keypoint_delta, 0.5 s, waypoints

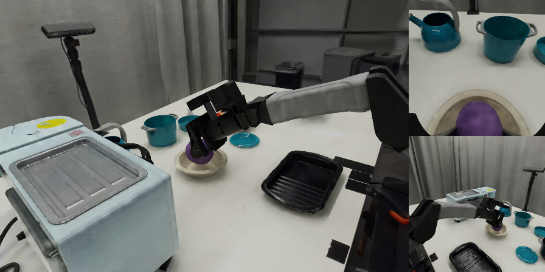R -32 385 650, -68 53 51, 59 -2 81, 51. Camera 443, -2 45 89, 100 5 0

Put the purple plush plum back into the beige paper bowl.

R504532496490511477519513514
